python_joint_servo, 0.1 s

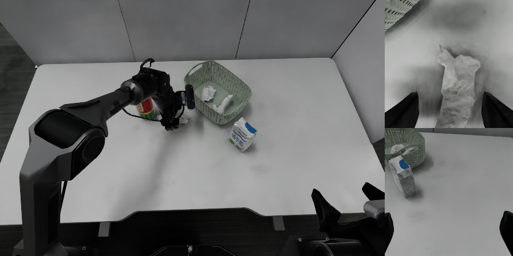R joints 2 -1 -24 2 58 -5, 115 -295 222, 88 7 -48, 9 -100 2, 99. L joints -26 129 -98 -6 52 65, 415 56 25, 10 -17 -98, -100 -2 -10, 56. Camera 23 4 678, 47 -1 -88, -2 -100 0
right.servo_j([0.033, -0.011, -0.418, 0.039, 1.021, -0.086])
right.gripper.move(0.099)
left.servo_j([-0.458, 2.260, -1.703, -0.113, 0.904, 1.140])
left.gripper.move(0.056)

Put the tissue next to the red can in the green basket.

right.gripper.move(0.100)
left.servo_j([-0.466, 2.274, -1.710, -0.133, 0.908, 1.149])
left.gripper.move(0.048)
